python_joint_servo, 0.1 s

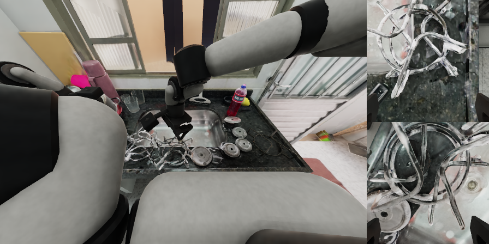R joints -104 24 -83 -121 36 46 -56, 314 87 179, -5 6 -100, 83 55 -1, 77. L joints -39 129 -42 -124 40 -22 -72, 321 354 217, -1 -43 -90, -100 1 0, 80. Torso joints 699. Base. Camera 64 58 488, 69 -1 -72, 0 -100 1
right.servo_j([-1.818, 0.424, -1.451, -2.115, 0.631, 0.803, -0.974])
right.gripper.move(0.077)
left.servo_j([-0.688, 2.253, -0.725, -2.160, 0.700, -0.390, -1.254])
left.gripper.move(0.080)
torso.move(0.699)
base.move(0.000, 0.000, 0.000)

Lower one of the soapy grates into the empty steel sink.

right.servo_j([-1.817, 0.402, -1.447, -2.104, 0.625, 0.799, -0.976])
right.gripper.move(0.079)
